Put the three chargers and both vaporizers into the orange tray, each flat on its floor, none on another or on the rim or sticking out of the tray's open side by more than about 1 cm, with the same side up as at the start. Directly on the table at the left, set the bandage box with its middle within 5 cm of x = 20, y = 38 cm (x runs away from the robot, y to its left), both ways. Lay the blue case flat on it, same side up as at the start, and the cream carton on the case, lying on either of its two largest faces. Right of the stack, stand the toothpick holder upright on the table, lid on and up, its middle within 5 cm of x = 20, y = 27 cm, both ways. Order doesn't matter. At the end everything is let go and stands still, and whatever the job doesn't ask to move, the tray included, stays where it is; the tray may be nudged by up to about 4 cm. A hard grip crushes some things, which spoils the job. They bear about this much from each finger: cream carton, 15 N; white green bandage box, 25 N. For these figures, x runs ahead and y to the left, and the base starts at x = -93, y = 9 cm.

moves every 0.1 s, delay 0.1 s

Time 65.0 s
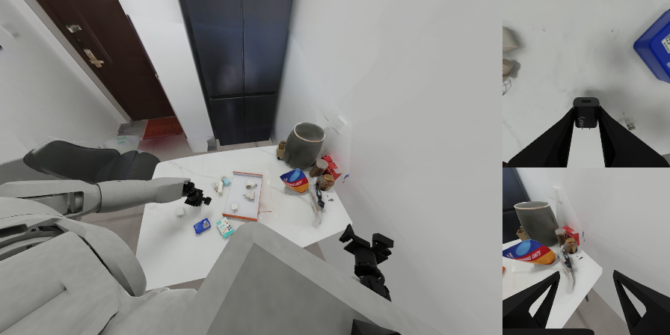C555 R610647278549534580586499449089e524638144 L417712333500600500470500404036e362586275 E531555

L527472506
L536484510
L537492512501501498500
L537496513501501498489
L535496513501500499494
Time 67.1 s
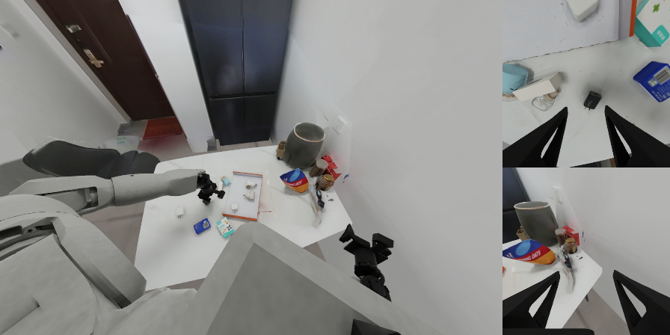C555 R610647278549534580586499449089e524638144 L437704338499600499468499405058e366590280 E531555

hold
L497496500500503500500
L494494500500506500500
L485494499501516500500
L475494500502523500500
L473502499501523501500
L475510498500520501500
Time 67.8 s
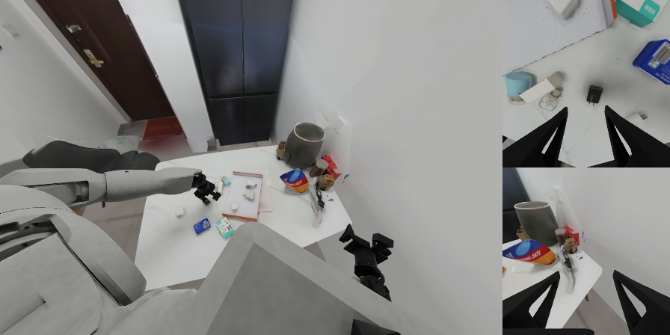C555 R610647278549534580586499449089e524638144 L430702338500600502442501418058e364585282 E531555

L488523497500511500500
L493531500500504501500
L502533501
L506530500
L504523502
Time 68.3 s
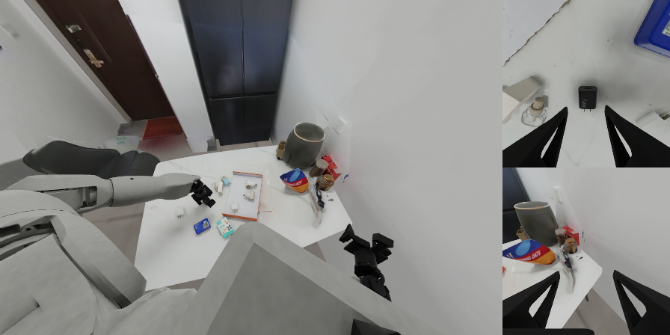C555 R610647278549534580586499449089e524638144 L427715337500600502434501425058e366589281 E531555

L502518502
L502511502
L501507502
L501502501
hold
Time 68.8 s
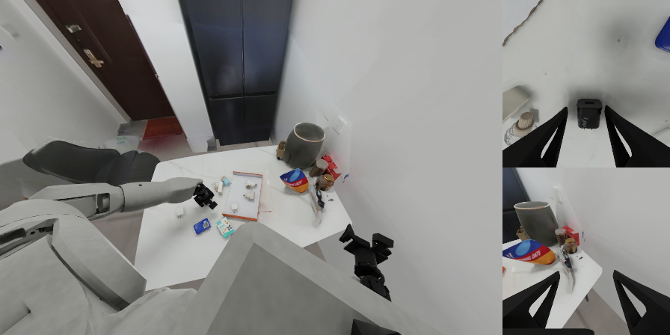C555 R610647278549534580586499449089e524638144 L427723338500600501435501424058e369597278 E531555

hold
hold
L500499501500501500494
L500499501500501500494
L500499501500500500489
L500499500500500500489
